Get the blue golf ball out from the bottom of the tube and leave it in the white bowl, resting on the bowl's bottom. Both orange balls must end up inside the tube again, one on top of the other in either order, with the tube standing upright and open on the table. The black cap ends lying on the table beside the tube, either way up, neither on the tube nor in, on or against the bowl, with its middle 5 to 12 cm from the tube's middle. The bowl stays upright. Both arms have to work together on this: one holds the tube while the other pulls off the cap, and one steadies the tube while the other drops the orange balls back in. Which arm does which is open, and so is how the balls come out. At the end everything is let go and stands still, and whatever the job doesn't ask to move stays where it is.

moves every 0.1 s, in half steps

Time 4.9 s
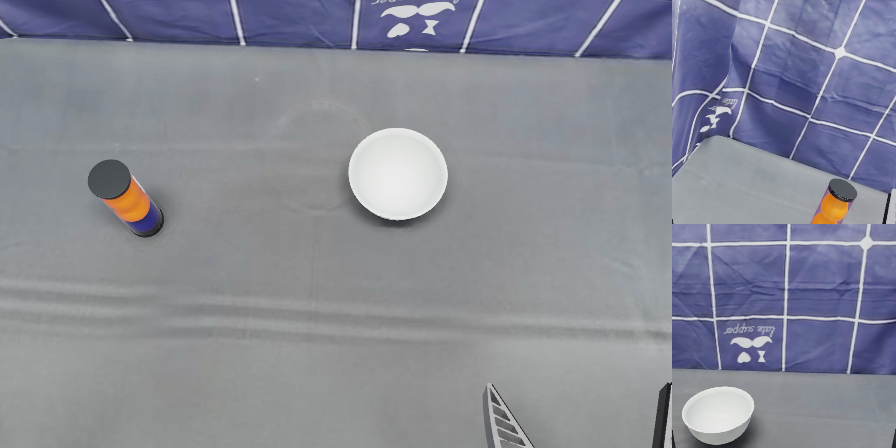C571 R546615256500534594600498501119e526578095 L418615258501530595595469509118e430578092

R478504514500488500460 L509518513501504503460
R458508529500478500460 L519534529503508508460
R429512548500464500474 L533556551505514513480e425562537
R406512562498454499500 L543572567508516517500e414576555
R396510570497450496500 L553582576508520520500
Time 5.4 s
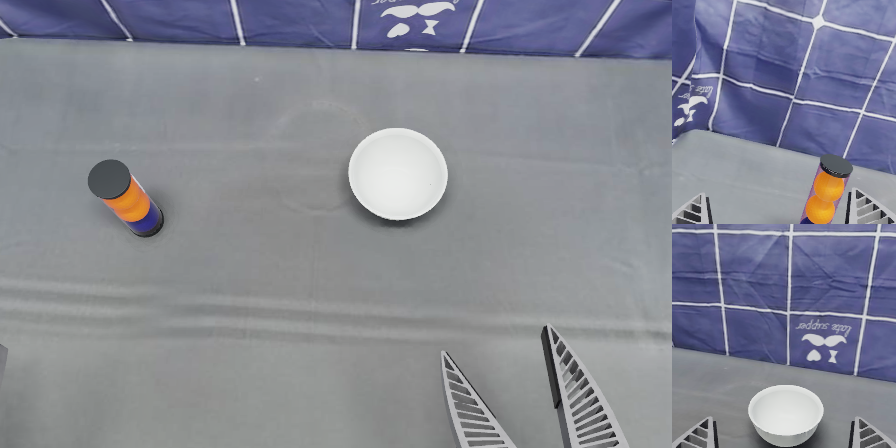C571 R529619265474536590596499529073e538594108 L425629268507528596598478499076e420589100

R392508573497450496500 L551584579508520521500
R391508572496452494500 L550582581508520520500
R391508572495454491500 L550580581508520520500
R387508570493456488500 L547578578508520520500
R391508572492460485500 L545572574509518518500
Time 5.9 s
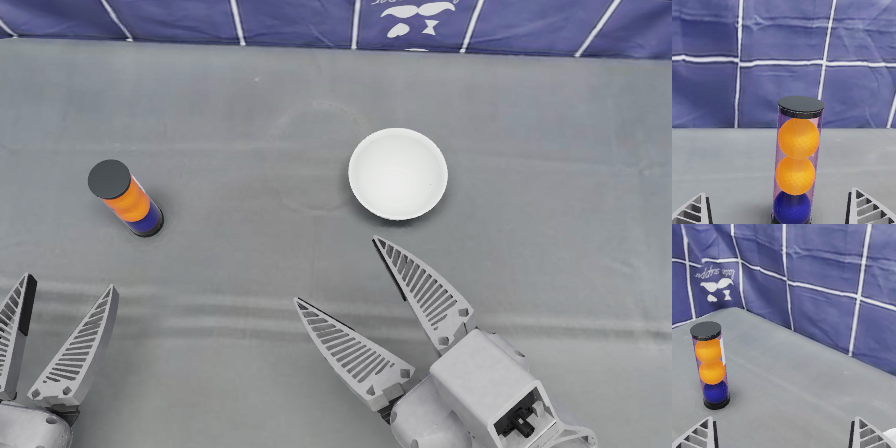C571 R499625281442545568576498565073e558613148 L438652287519525595598495481077e410605120

R395504572490462484500 L531550557507512514500
R398502571489464481500 L521532541504510511500
R398500571490468480500 L512514521502506505500
R397496573489472477500 L505502509
R400492570489476477500
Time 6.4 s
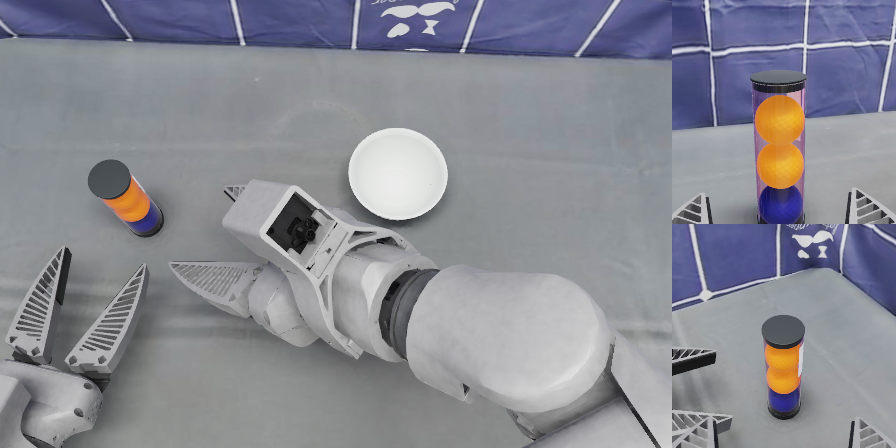C571 R468632293434564540551499586073e559608196 L441658293523524594597501476077e408610129

R405484570491480478500
R427482556492486483500e452424625
R448478544496492489500e463436587
R478484527501496494500
R492488512
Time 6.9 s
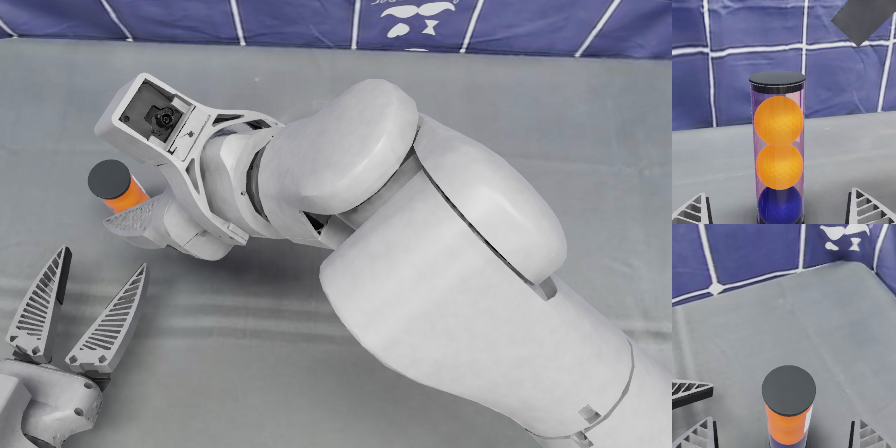C571 R454631303439573530542498591073e550594220 L441658293523524594597502476077e408610130

R499496502
hold
R496498498
R496498498
R496498498
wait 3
L508510526500500500494
L513518553500500500494
R481514511500500500494 L515520576501498498488
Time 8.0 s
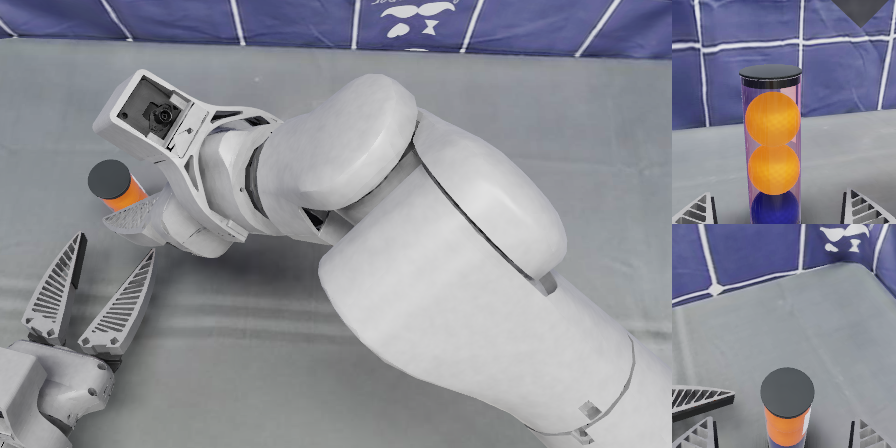C571 R454631303439574529541499591071e549594221 L444661300524524594597502475069e409613136

R463528522500500500494 L516520587500498500491
R458536529500502500488 L511512574
R458542529500502500488 L505508555
R467534522502502501492 L502506528501498498494
R476524518 L499500511501498498494
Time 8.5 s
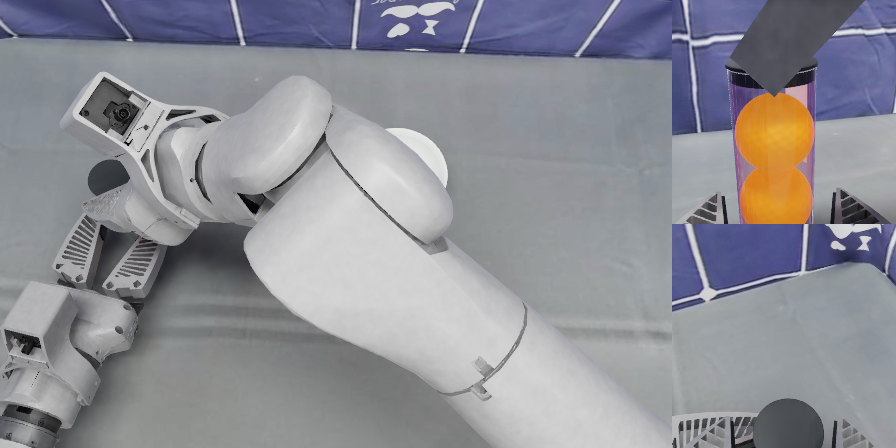C571 R444640308438573529542499591054e542594222 L446664313524524594597502475058e410616149

R489516510501500498488e499494506 L499498502500498500488
R498510504501500498494e507492508 L497498501500498500488
R507496512503502499488 L497500501500500500488
R506498507500502500494 L500500500500500500488
R503498504500500500488 L500500500500500500488
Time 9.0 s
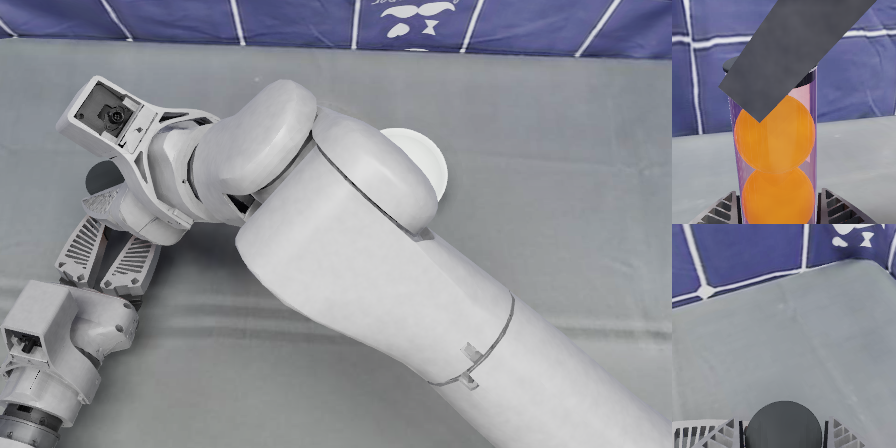C571 R443642308439574529542499591044e542594222 L446664313523524594597502476043e411617149

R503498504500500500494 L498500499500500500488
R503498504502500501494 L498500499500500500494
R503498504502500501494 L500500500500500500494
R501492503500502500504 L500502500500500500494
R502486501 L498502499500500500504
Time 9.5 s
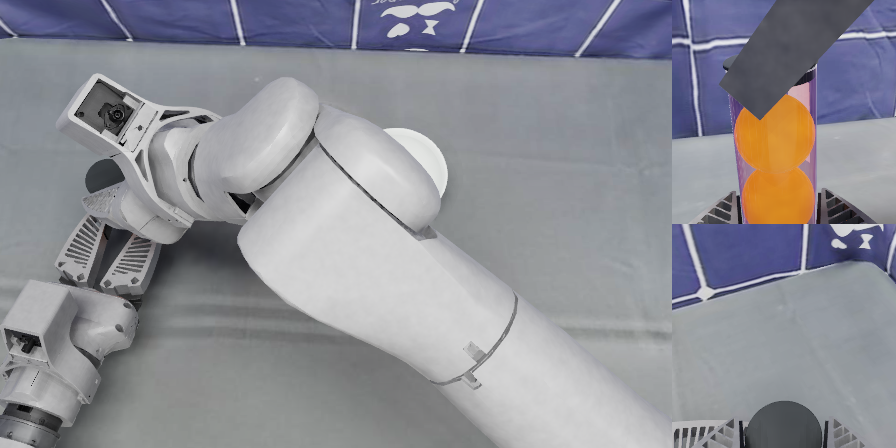C571 R443641308439574529542499591044e542593223 L446664313523523594597502476043e411617149

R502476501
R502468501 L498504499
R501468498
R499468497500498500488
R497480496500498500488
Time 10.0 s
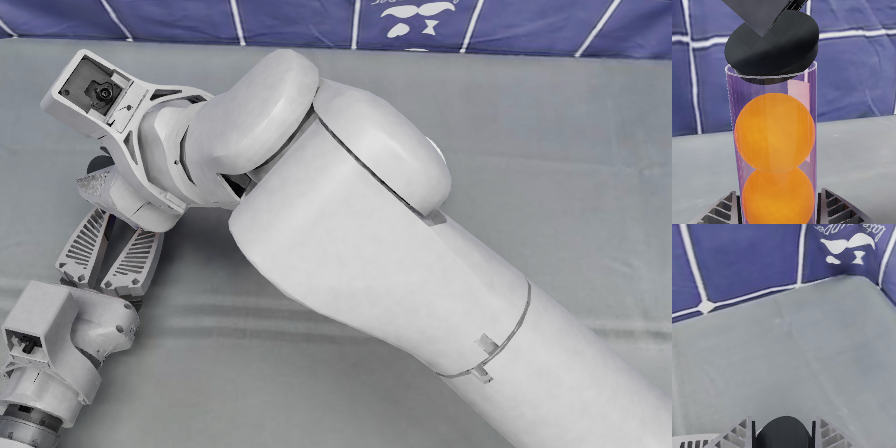C571 R443634309439573530542498591028e542591225 L446664313523524594597502475043e411617149

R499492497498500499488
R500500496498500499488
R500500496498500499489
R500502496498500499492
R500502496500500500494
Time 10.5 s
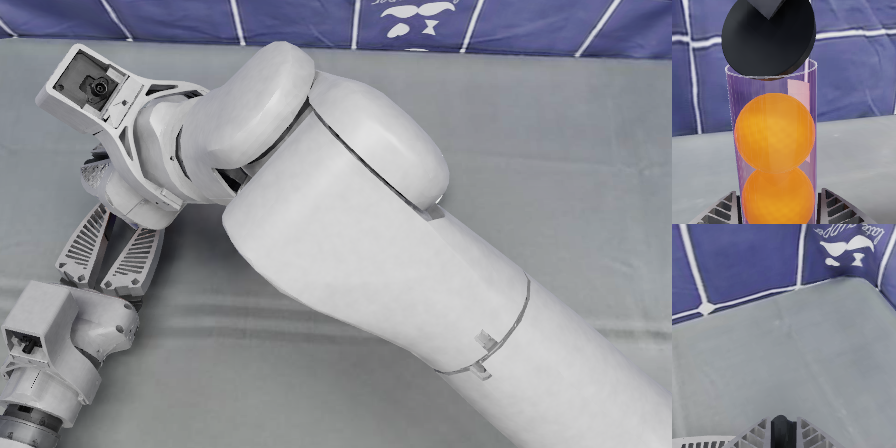C571 R443633309439574530542498591010e541590225 L446664313523524594597502475043e411616149

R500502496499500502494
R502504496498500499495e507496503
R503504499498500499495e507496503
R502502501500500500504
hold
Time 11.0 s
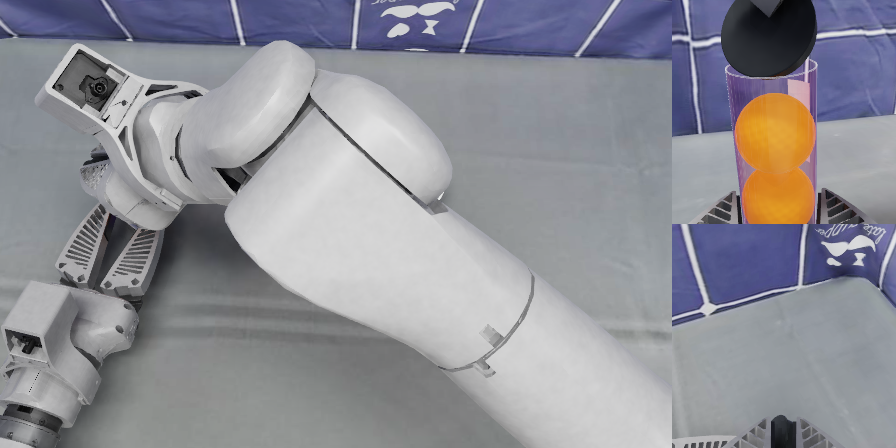C571 R443633309439574529542499591010e542590226 L446664313523524594597502475043e411616149

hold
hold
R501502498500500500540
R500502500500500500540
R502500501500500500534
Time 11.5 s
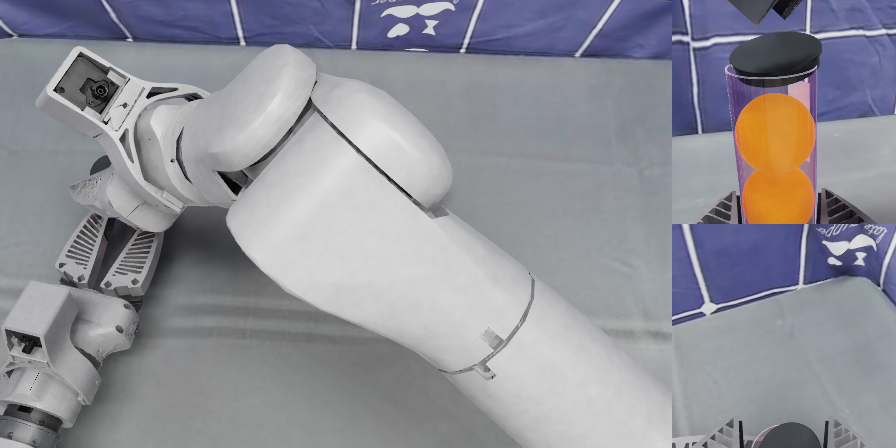C571 R443633308439574529542499591049e542590225 L446664313523524594597502475043e411616149

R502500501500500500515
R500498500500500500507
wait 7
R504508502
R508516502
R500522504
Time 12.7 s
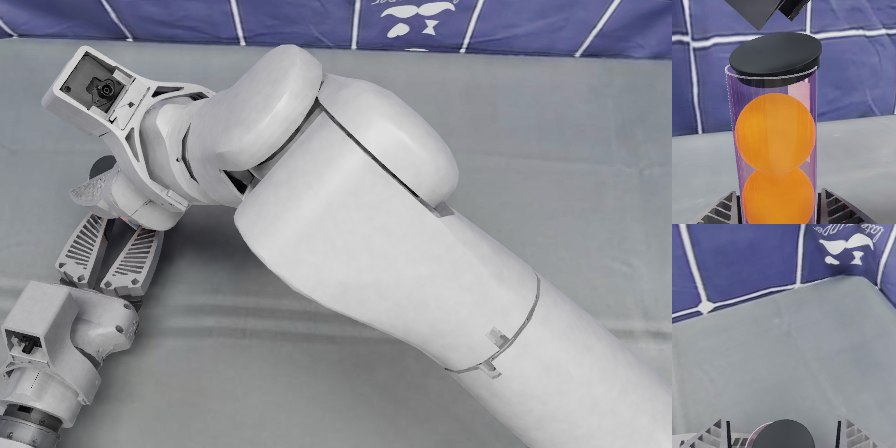C571 R444634309439573530542498591058e543590225 L446664313523524594597502476043e411616149

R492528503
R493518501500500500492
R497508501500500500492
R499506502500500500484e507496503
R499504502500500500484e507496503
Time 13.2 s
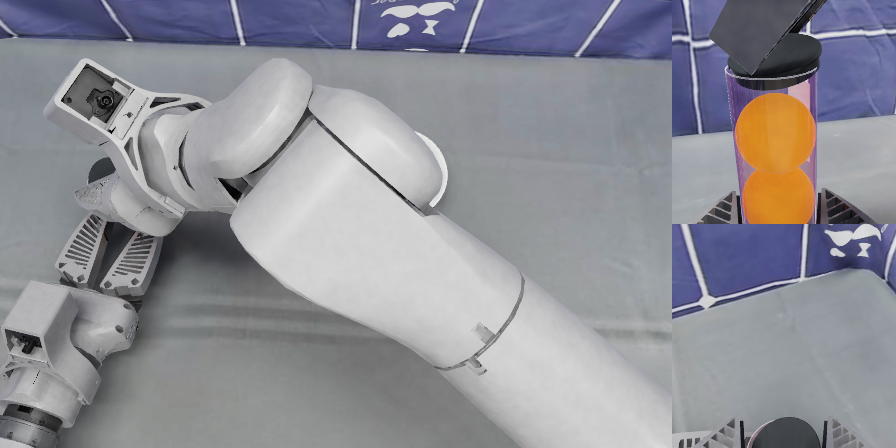C571 R442638309439574529542499591039e542591225 L446664313523524594597502476043e411616149

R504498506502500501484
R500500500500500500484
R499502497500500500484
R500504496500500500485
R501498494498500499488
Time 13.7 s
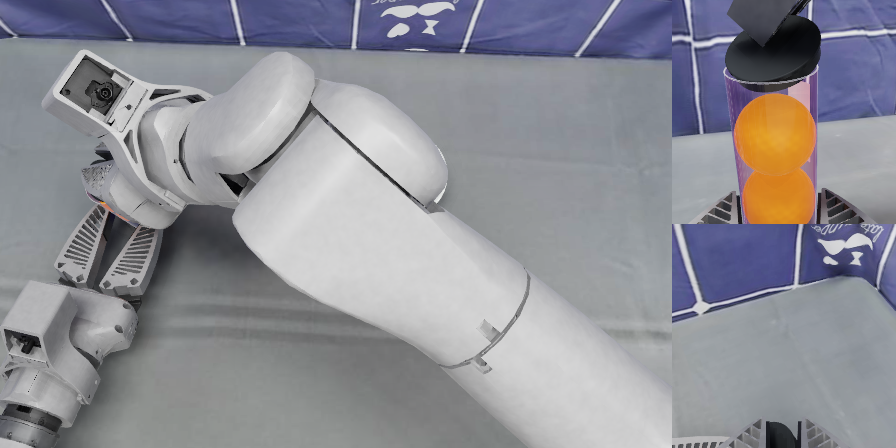C571 R442636310439573530542498591015e543590225 L446664313523524594597502476043e411616149

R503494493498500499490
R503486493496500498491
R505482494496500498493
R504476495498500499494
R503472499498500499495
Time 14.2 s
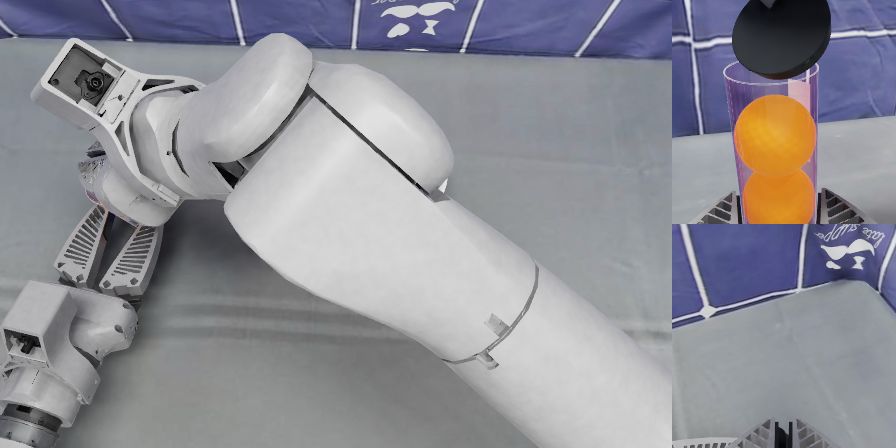C571 R443631309439574529542498591006e542588227 L446664313523523594597502476043e411616149

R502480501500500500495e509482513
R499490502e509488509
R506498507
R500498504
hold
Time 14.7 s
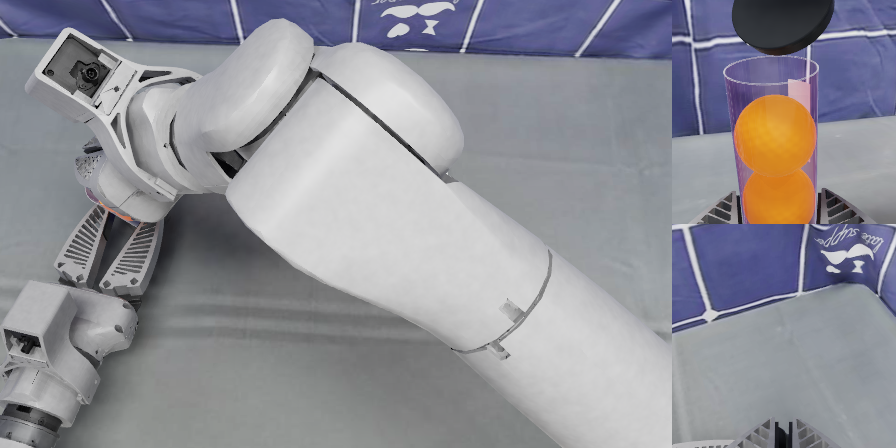C571 R443630309439574529542499591006e543587228 L446664313523523594597502476043e411616149

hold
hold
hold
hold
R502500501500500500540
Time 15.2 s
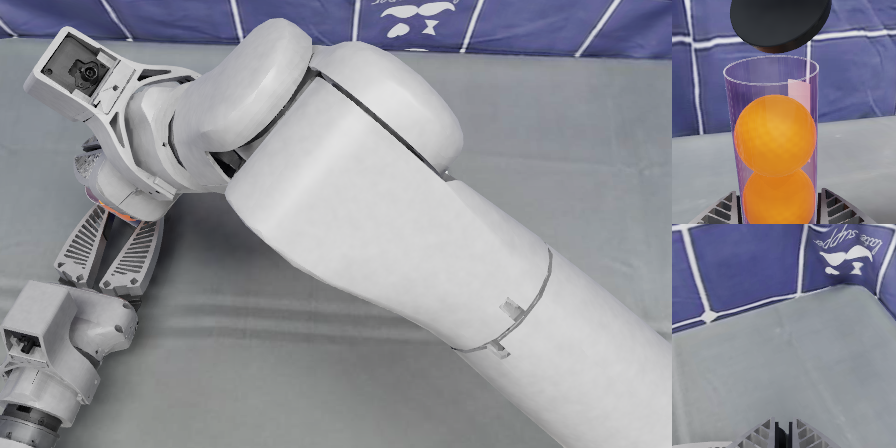C571 R443629309439573529542498591011e543587228 L446664313523523594597502476043e411616149

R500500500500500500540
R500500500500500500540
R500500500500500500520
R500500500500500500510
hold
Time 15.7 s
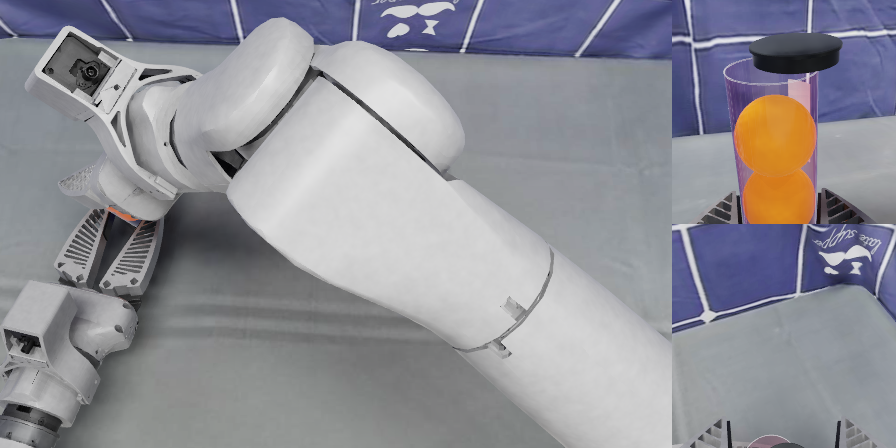C571 R443629309439573529542498591058e544587228 L446664313523523594597502476043e411616149

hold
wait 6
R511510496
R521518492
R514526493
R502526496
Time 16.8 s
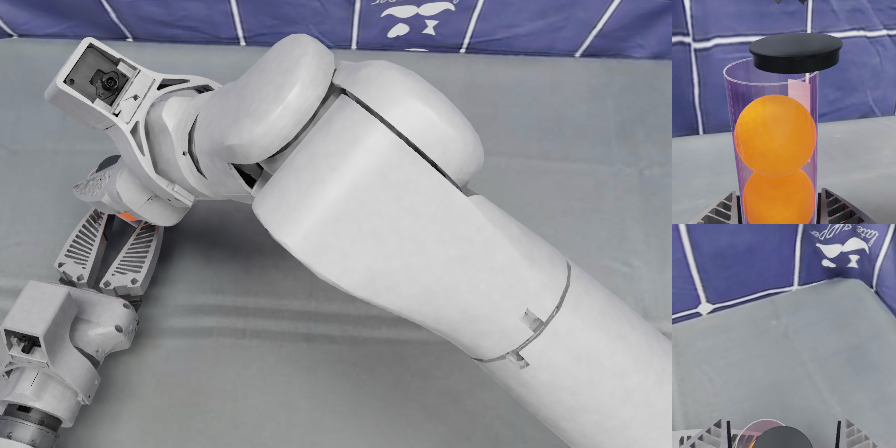C571 R445632309439573530542498591058e546588227 L446664313523523594597502476043e411616149

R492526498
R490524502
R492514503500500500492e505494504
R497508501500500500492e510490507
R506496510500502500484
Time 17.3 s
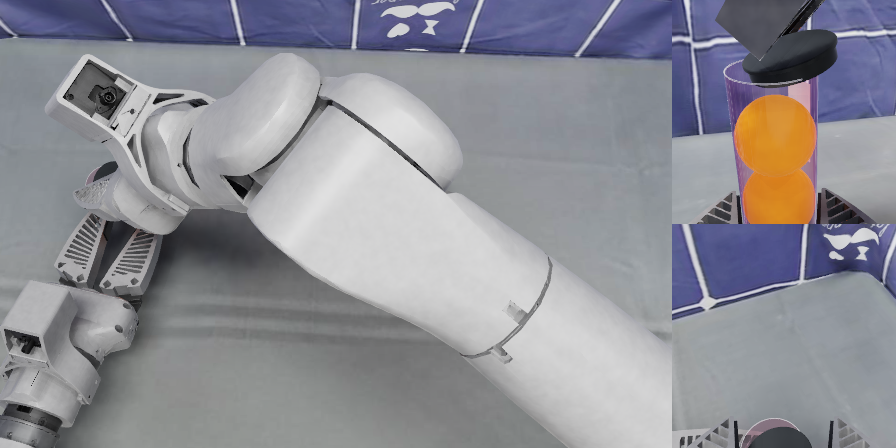C571 R443636309439573529541499591047e546588227 L446664313523523594597502476043e411616149

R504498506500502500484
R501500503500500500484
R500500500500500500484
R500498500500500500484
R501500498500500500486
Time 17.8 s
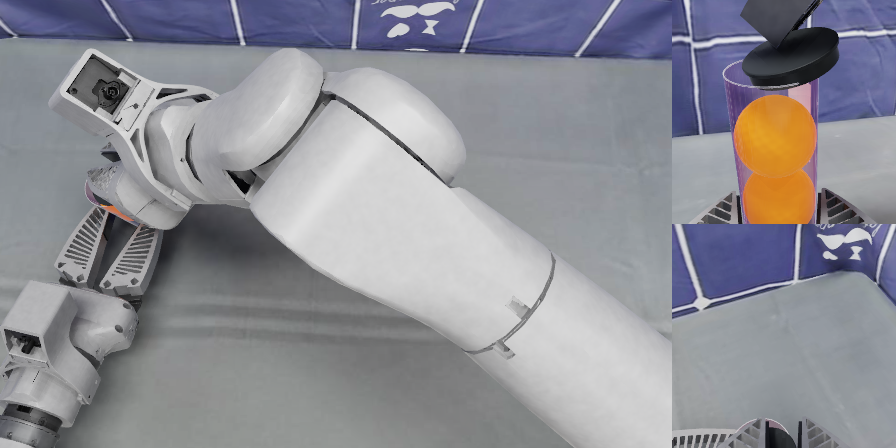C571 R444636310439573530542498591013e546587227 L446664313523523594597502476043e411616149

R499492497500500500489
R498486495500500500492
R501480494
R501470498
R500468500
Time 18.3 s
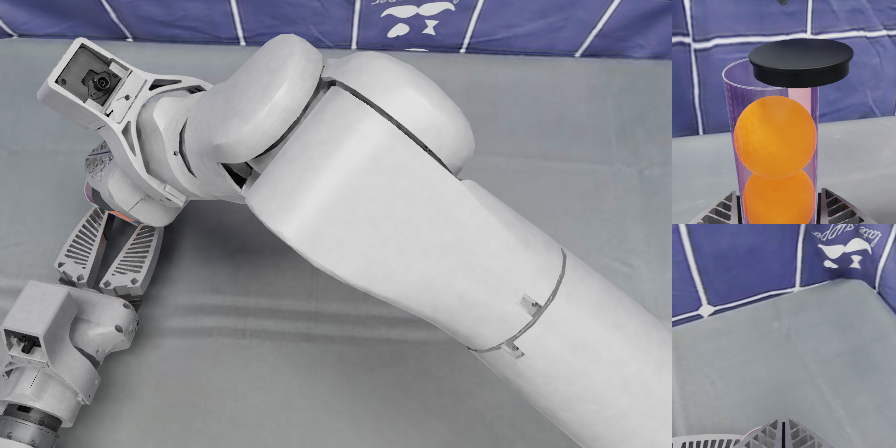C571 R444631309439573530542498591000e546586228 L446664313523523594597502476043e411616149

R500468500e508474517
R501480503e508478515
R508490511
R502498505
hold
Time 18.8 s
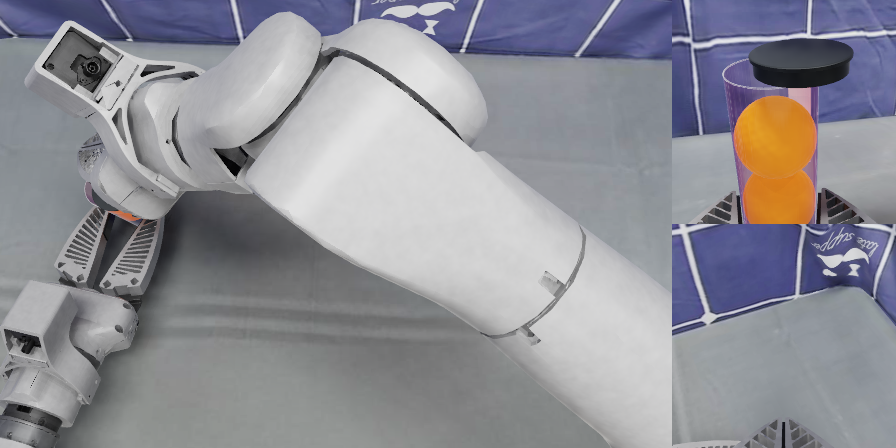C571 R444628309439573530542498591000e548584230 L446664313523523594597502476043e411616149

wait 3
R512508488503500499540
R524516478508500497540
R533526467509500495540
R539530465509500495524
R539528470509500495514e552516469
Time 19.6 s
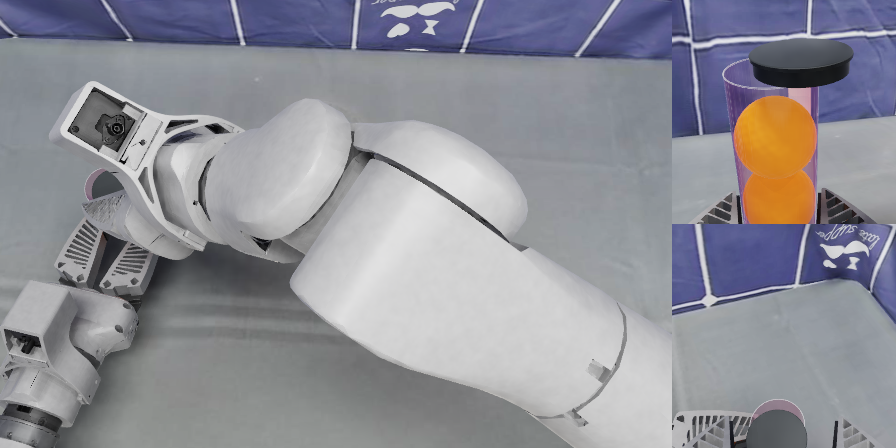C571 R449631303440572535541490591057e555588225 L446664313523523594597502476043e411616149

R536526475509502495505e550510473
R520514485
R508510493
R500506496
R500504496
R500504496
R500504496
R500504496
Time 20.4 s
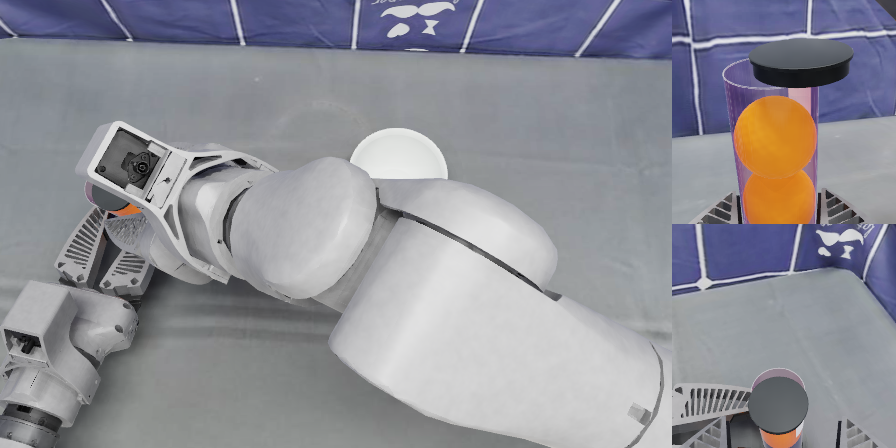C571 R453633301442572538542486590059e560589222 L446664313523523594597502476043e411616149

R499502497
R501502498
hold
R487510505500500500496
R473518511
R467518518
R469512523
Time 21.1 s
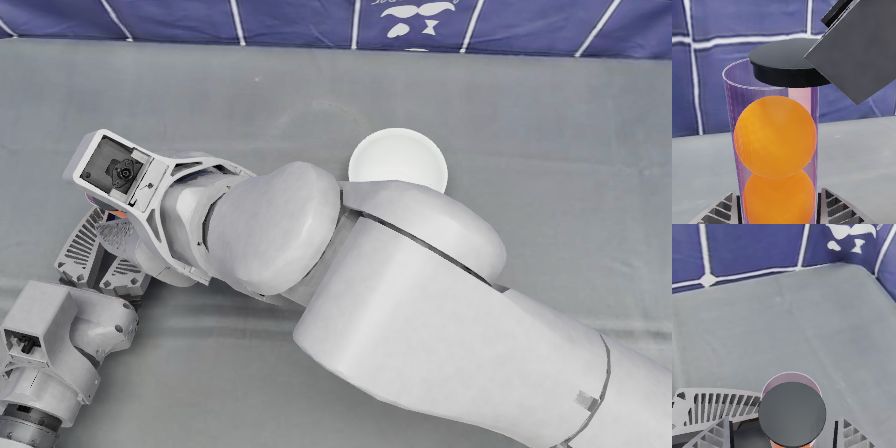C571 R448638302442573537542488590055e557590222 L446664313523523594597502476043e411616149

R476510522e490488513
R482508518e496488514
R493496519504500502494
R497494512502500501494
R501494507503500499488
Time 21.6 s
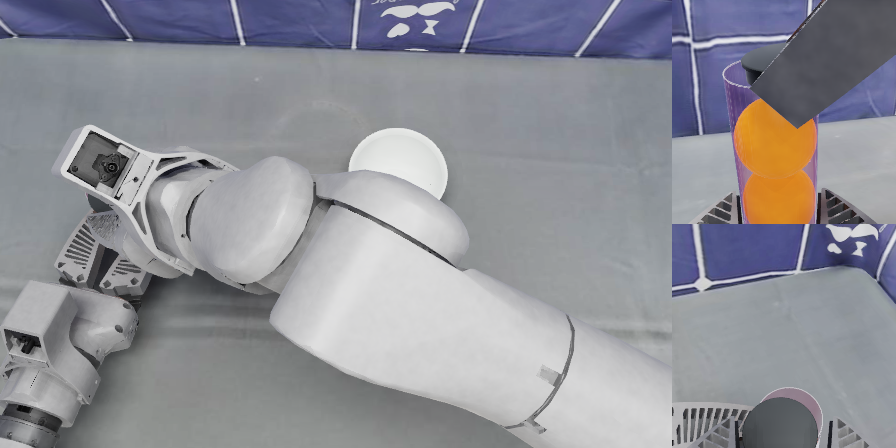C571 R445640304441572537542487590047e555589224 L446664313523523594597502476043e411616149

R500496504503500499488
R500496504501500498488
R502498505500500500488
R502498505500500500494
R501498503500500500494
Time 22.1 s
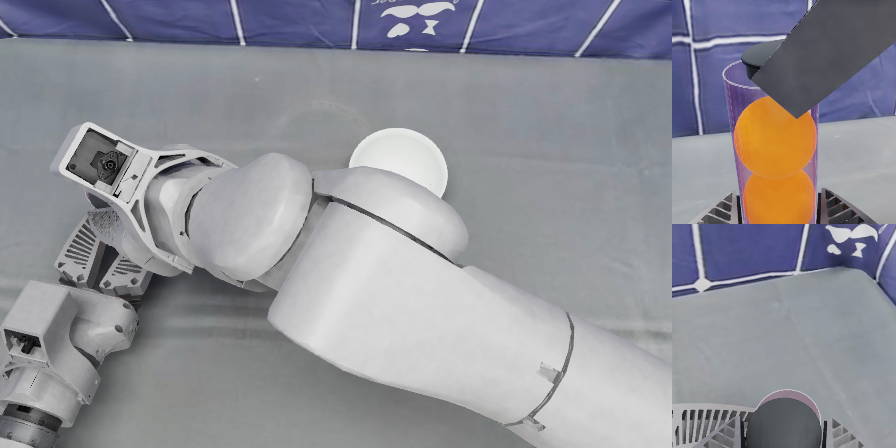C571 R445640304441572537542487590043e555588224 L446664313523523594597502476043e411616149

R499486502500500500494
R500476500497500501504
R499462497487500505500
R497454496476500509500
R500468504484500506500e498464528
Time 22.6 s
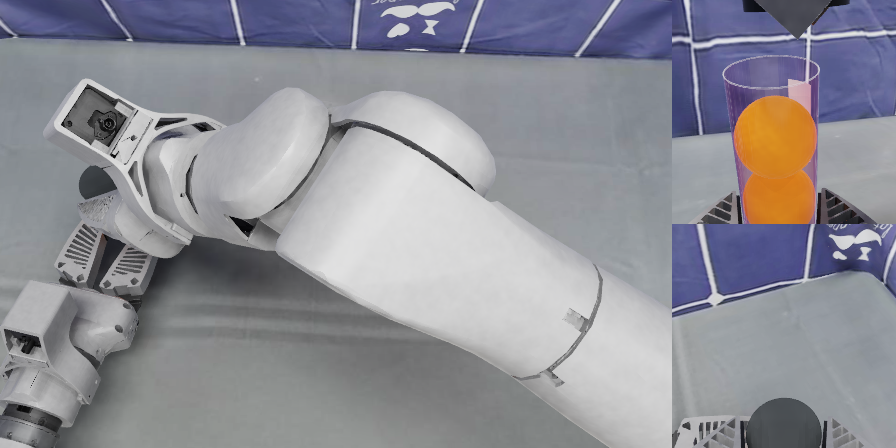C571 R445633304439574530542497591043e554585228 L446664313523523594597502476043e411616149

R500486504e505480513
R502494505
R501496503
hold
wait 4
R523500508
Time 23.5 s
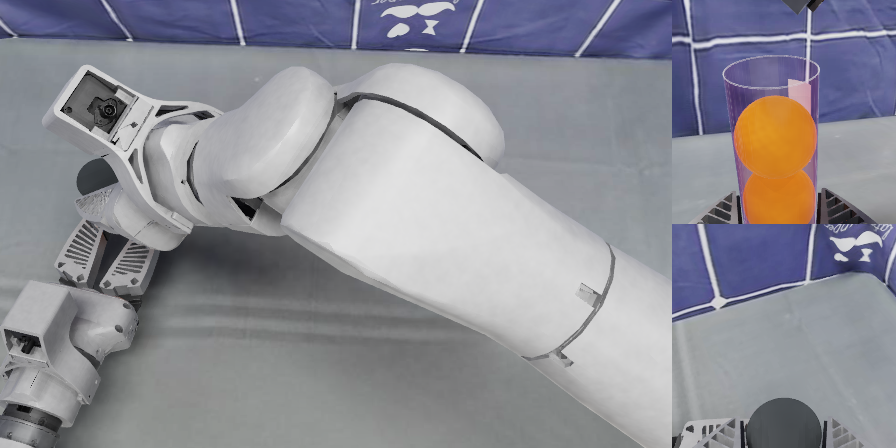C571 R446632305439573529542499591043e555582229 L446664313523523594597502476043e411616149

R544502514
R575524524
R595544529
R577580523
R548614512
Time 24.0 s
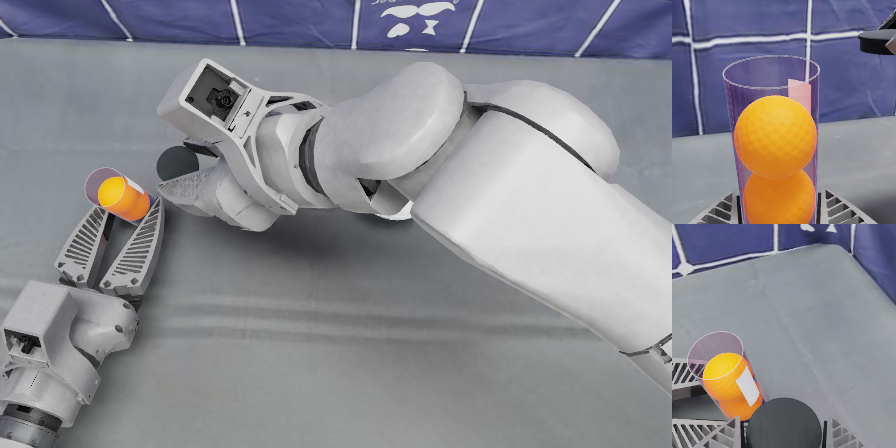C571 R462642311439573530542498591043e566582224 L446664313523523594597502476043e411616149

R518630495
R505628494
R494600488
R494576488
R496554489e481526484
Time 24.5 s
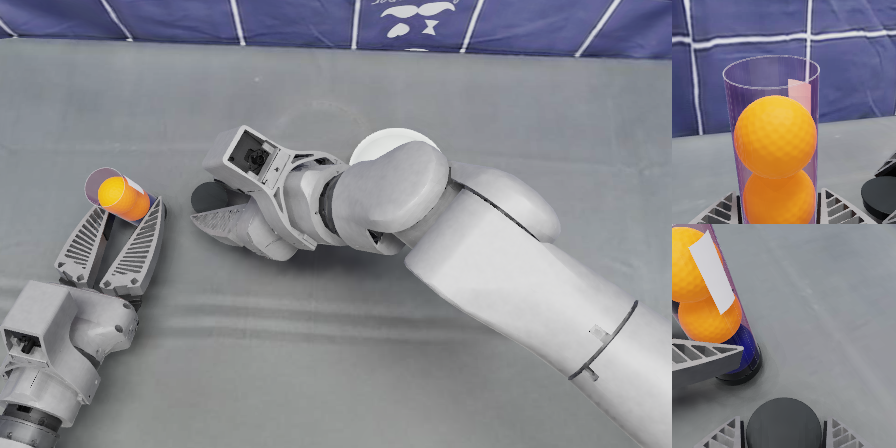C571 R464666312439573530542498591043e563590219 L446664313523523594597502476043e411616149

R497542488e483522485
R493526486497500501514
R495512491498500499513
R497506496500500500508
R500506496
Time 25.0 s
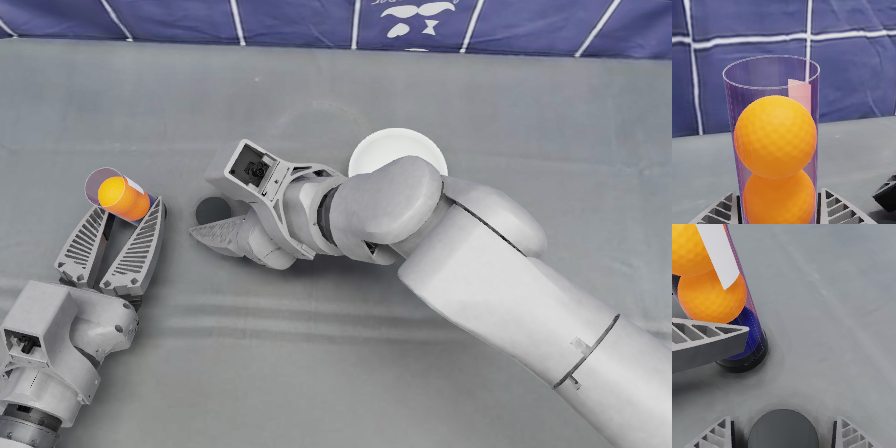C571 R463670311439573530542498591054e561593218 L446664313523523594597502476043e411616149

R500506496
R500504496
hold
hold
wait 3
R513478502
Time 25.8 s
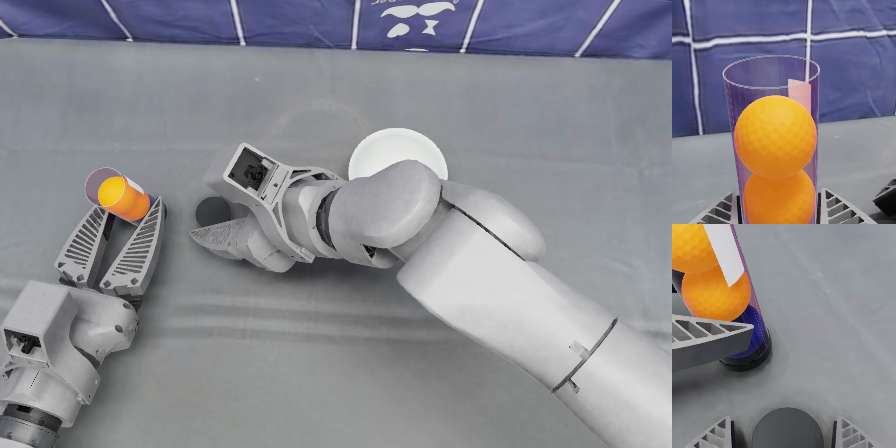C571 R464670310439573530542498591054e563592217 L446664313523523594597502476043e410616149

R522456500
R543426498498502499500 L508478502499502511500
R561406498 L518456504500506522500
R587408499497508496494 L532456513501508536500
R603418498496514494494 L539472521500510547500
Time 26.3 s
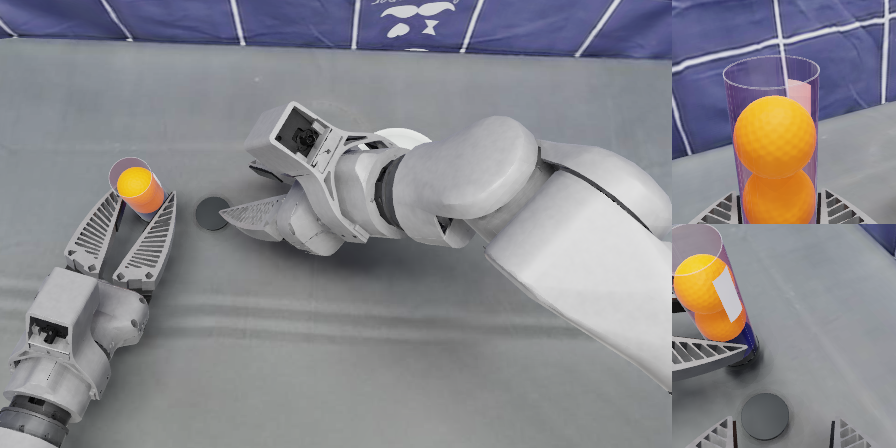C571 R478650309441574531546499589050e574585216 L452659314523529593593520470043e409616152

R618440498495518491493 L546478529502512547500
R625456497495522491500e553480468 L544484534502510547500
R631466495494524493500e548484463 L545488535502510547500
R627486478490524493500 L543486536504510548500
R632484483491524491500 L543488536503510550500
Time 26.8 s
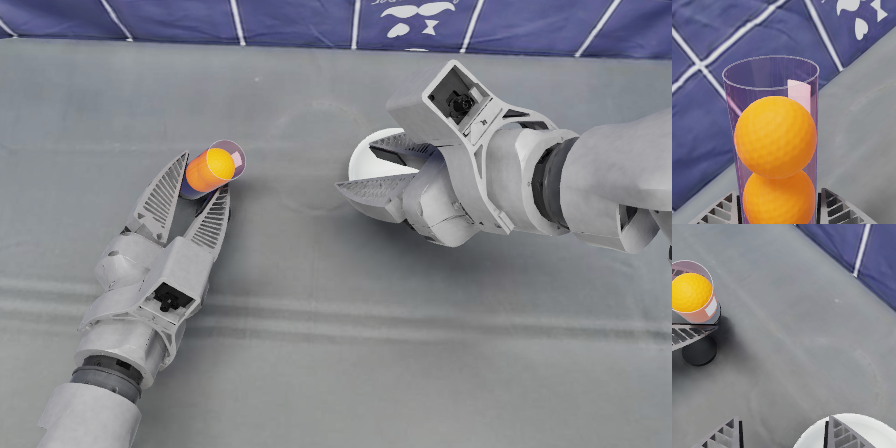C571 R510638310453579539563499578045e587579209 L466659320518539590572557461043e409617169

R630480486492524489500 L543488536501510549500
R622480489491522491500 L544486538502512547500
R614480488493520492500 L543486540502512547500
R586484492495516496500 L542486538502510547500
R561494493495512496500 L543482540504510548500
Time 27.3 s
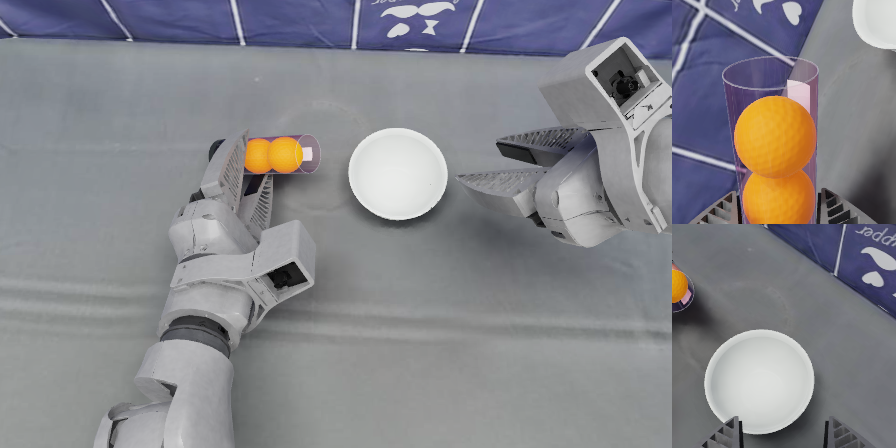C571 R537632308465583543575498566045e596571203 L478660326510546588535581454043e416612191

R528500493496506498500 L547480542505510546500
R507500494e511482496 L548480543503510546500
R499500497e510482498 L545480537503510541500
R500486509 L537478535503508535500
R496490505 L520482523504504520500
